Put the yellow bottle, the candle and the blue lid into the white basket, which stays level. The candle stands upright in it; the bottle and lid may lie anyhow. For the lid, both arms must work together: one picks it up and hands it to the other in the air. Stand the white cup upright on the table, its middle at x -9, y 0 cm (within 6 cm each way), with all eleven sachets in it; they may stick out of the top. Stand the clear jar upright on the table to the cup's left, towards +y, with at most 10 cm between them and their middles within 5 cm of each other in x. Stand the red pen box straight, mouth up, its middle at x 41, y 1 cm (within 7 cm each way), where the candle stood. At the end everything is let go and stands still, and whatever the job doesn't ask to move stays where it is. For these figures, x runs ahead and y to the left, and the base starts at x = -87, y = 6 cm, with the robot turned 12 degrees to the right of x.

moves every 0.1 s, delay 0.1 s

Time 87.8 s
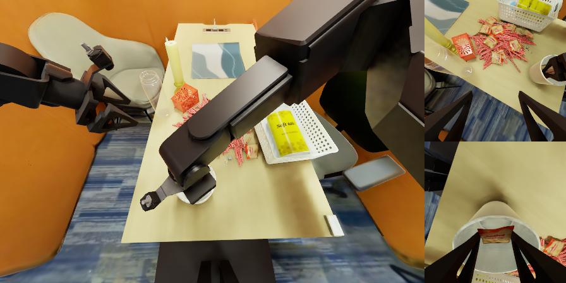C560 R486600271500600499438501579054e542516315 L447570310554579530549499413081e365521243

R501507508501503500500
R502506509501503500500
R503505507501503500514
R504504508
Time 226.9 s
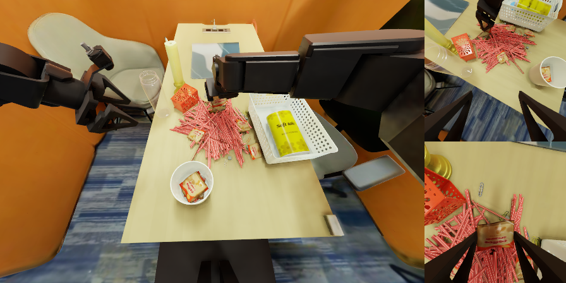C560 R504598354493593535597498526064e572530313 L447570310554579530549499413082e365521243

R492489469497488497500
R493492468497488497500
R492495464497487496500
R491496461496486496500
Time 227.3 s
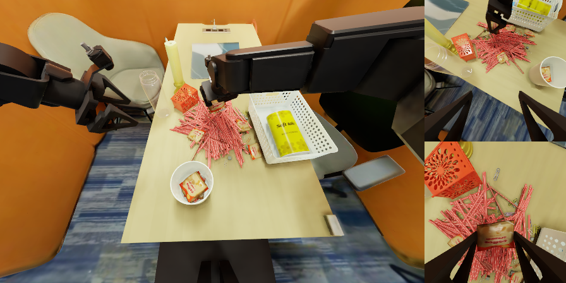C560 R501593342491595530591496541064e572524313 L447570310554579530549499413082e365521243

R490495461496486496500e497494501
R490494462496486496500e495494501
R488495461496486497500
R488494461496486497500
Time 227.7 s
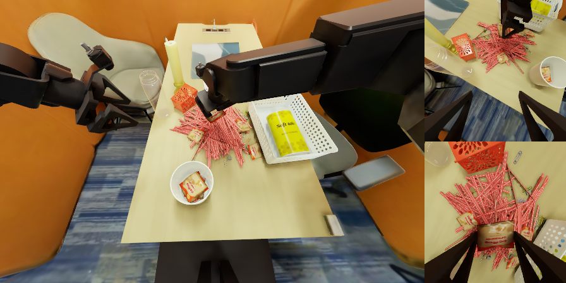C560 R499591328491597523583494556064e571521314 L447570310554579530549499413082e365521243

R486494460497484497500
R486496459496484496500
R488497459496485496500
R487497460497485496500
